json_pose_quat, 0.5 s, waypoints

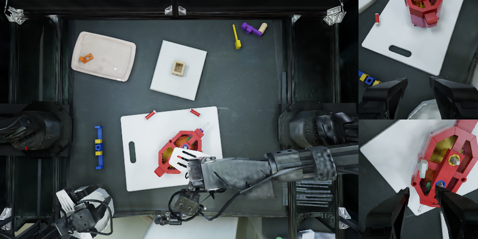R -91 -62 147, -11 4 -99, 40 92 -1, 37. L -192 219 113, 31 -48 -82, -88 -47 -6, 36. Camera 15 -8 701, 3 -1 -100, 0 -100 1
{"right": {"position": [-0.091, -0.062, 0.147], "rotation": [0.058, -0.205, -0.977, -0.008], "gripper": 0.037}, "left": {"position": [-0.192, 0.219, 0.113], "rotation": [0.130, 0.813, -0.499, 0.269], "gripper": 0.036}}

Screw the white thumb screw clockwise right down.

{"right": {"position": [-0.104, -0.053, 0.132], "rotation": [-0.002, -0.187, -0.982, 0.004], "gripper": 0.035}, "left": {"position": [-0.212, 0.319, 0.102], "rotation": [0.132, 0.763, -0.609, 0.173], "gripper": 0.037}}
